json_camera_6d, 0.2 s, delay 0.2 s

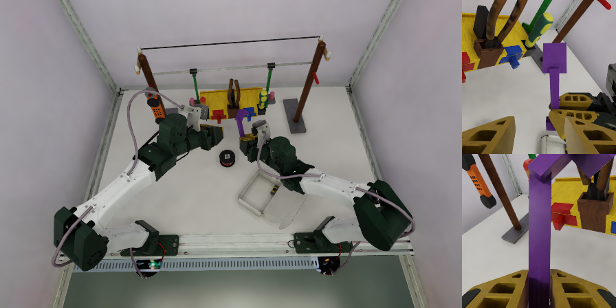R 44 -53 891, -67 -49 56, 75 -42 52, 13. L -46 -79 824, 68 -36 64, 72 19 -66, 36. Camera 950, -1 -50 -87
{"right": {"position": [0.044, -0.053, 0.891], "rotation": [0.024, -0.765, -0.644, 0.745, -0.415, 0.521], "gripper": 0.013}, "left": {"position": [-0.046, -0.079, 0.824], "rotation": [-0.116, -0.913, -0.390, 0.722, 0.192, -0.665], "gripper": 0.036}}

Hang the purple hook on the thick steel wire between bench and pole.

{"right": {"position": [0.044, -0.053, 0.892], "rotation": [0.024, -0.765, -0.644, 0.745, -0.415, 0.521], "gripper": 0.000}, "left": {"position": [-0.006, -0.070, 0.827], "rotation": [-0.068, -0.956, -0.284, 0.634, 0.178, -0.753], "gripper": 0.036}}
